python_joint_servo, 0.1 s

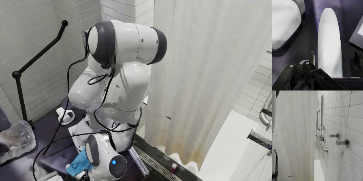R joints -51 26 -51 -168 -11 158 -33, -160 -153 427, -31 51 -80, 86 51 0, 69. Camera -172 -637 1370, 36 62 -70, 86 -50 0
arm.servo_j([-0.889, 0.460, -0.884, -2.925, -0.197, 2.765, -0.572])
arm.gripper.move(0.069)

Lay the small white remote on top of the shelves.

arm.servo_j([-0.975, 0.524, -0.807, -2.902, -0.177, 2.808, -0.591])
